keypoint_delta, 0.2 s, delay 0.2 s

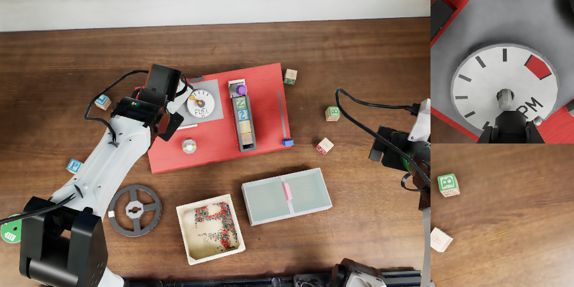R 383 664 254, 20 80 57, 97 -6 -25, 99. L -126 768 362, -10 88 46, 82 34 -46, 17. Camera 895, 1 93 36, 100 -1 0

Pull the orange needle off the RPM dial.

R500500500500500500500500500 L502489499487490515514501499
